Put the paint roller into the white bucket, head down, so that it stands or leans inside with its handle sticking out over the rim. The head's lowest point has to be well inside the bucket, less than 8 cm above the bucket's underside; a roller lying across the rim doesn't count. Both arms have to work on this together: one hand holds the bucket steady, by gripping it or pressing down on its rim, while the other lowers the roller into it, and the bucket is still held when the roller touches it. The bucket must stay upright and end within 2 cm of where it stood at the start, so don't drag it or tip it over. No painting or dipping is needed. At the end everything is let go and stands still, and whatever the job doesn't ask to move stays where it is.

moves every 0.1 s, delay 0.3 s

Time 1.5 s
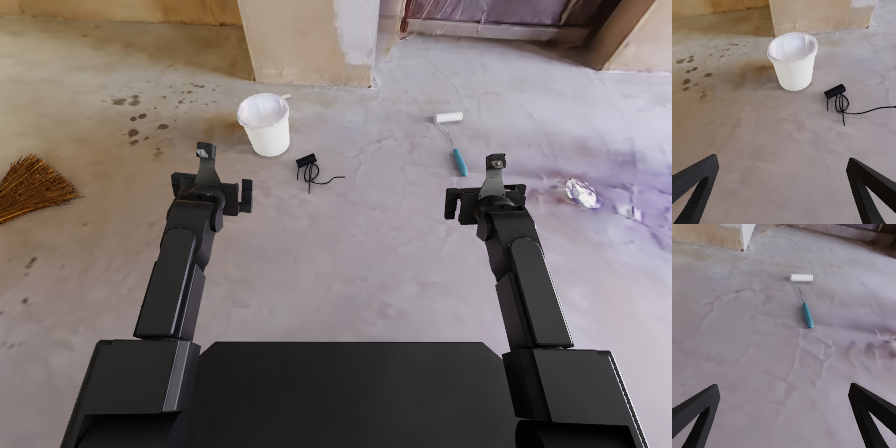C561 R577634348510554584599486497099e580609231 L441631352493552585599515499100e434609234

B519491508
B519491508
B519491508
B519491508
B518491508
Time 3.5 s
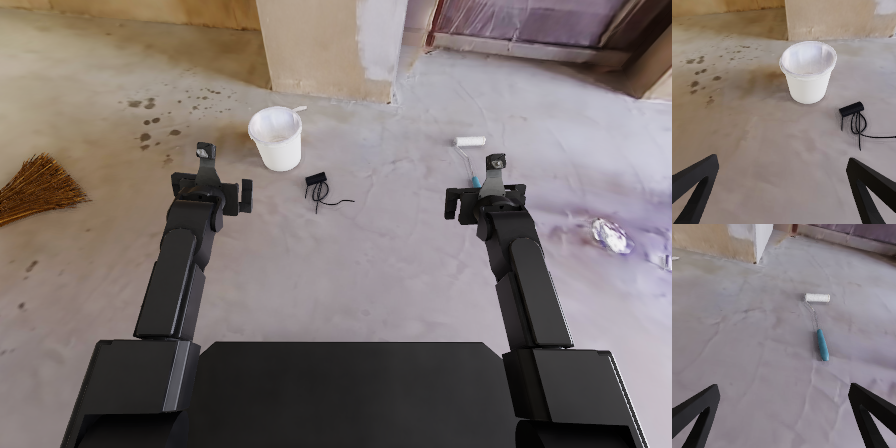C561 R577634348510554584599486497099e580609231 L441631352493552585599515499100e434609234

B519491508
B519491508
B518491508
B518491508
B518491509
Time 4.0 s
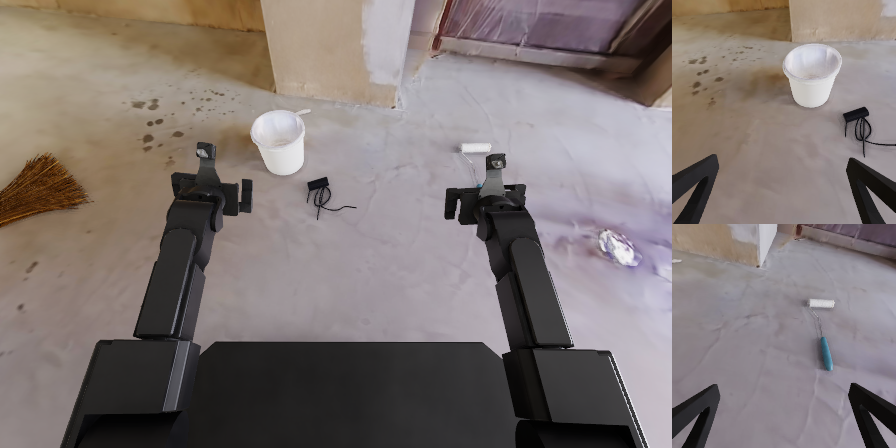C561 R577634348510554584599486497099e580609231 L441631352493552585599515499100e434609234

B519491509
B519491509
B519491508
B519491508
B519491508
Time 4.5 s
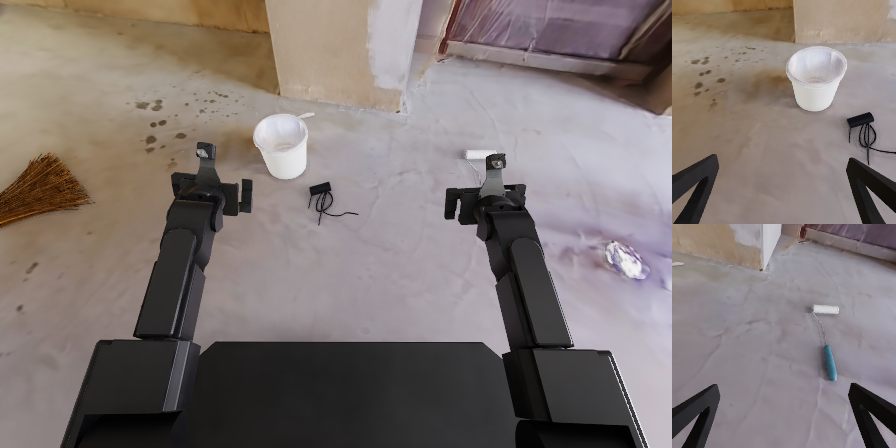C561 R577634348510554584599486497099e580609231 L441631352493552585599515499100e434609234

B518491508
B518491508
B518491509
B518491509
B519491509
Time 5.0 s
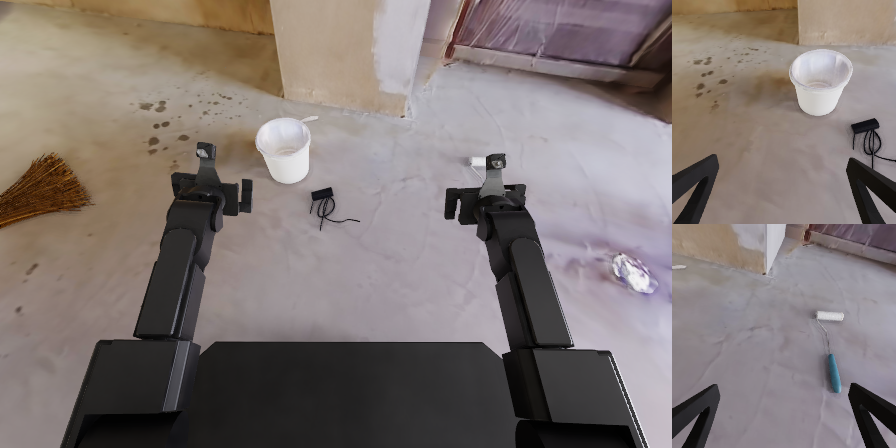C561 R577634348510554584599486497099e580609231 L441631352493552585599515499100e434609234

B519491508
B519491508
B519491508
B518491508
B518491508
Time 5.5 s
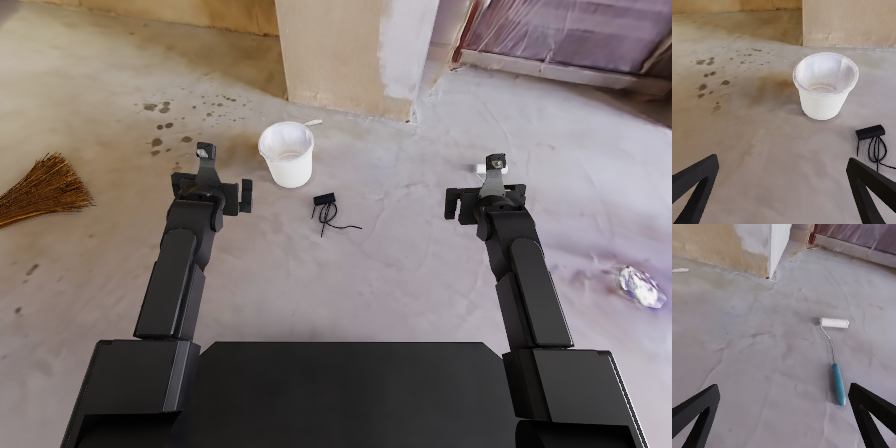C561 R577634348510554584599486497099e580609231 L441631352493552585599515499100e434609234

B518491508
B518491509
B519491509
B519491508
B519491508
